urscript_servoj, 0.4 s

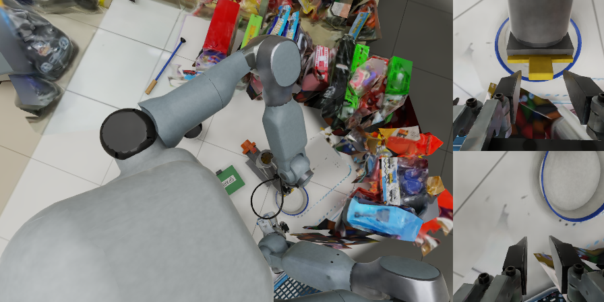R joints 23 69 -138 123 81 -19 53, 231 -212 139, 32 -3 -95, 94 -8 32, 22. L joints 157 84 -76 -93 85 -26 12, 350 -113 169, 7 -32 -94, 98 20 0, 41. Camera 109 29 1191, 8 14 -99, 86 -51 0
servoj([0.4013, 1.1960, -2.4004, 2.1455, 1.4218, -0.3362, 0.9275]) # right
rq_move(198) # right
servoj([2.7464, 1.4661, -1.3245, -1.6147, 1.4769, -0.4547, 0.2178]) # left
rq_move(151) # left

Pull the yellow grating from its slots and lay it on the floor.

rq_move(196) # right
servoj([2.7796, 1.4727, -1.3300, -1.5815, 1.4983, -0.4584, 0.2067]) # left
rq_move(155) # left
